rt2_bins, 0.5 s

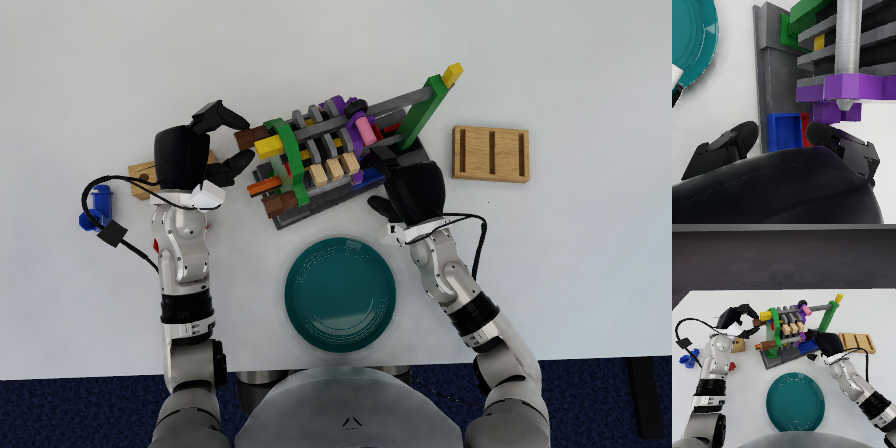R 350 -50 55, 36 58 -73, 77 26 58, 46, tips -14 53 126, -16 109 124, -48 41 56. L 390 132 140, 44 -70 -56, 82 6 57, 26, tips 8 60 124, 10 94 131, 47 35 55. Camera 155 15 692, 20 -1 -98, -3 -100 1

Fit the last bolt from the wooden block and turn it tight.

0 128 128 128 128 128 128 118 128 128 128 128 128 128 128 128 128 128 129 128 136 114 126 247 128 128 128 128 128 128 128 128 128
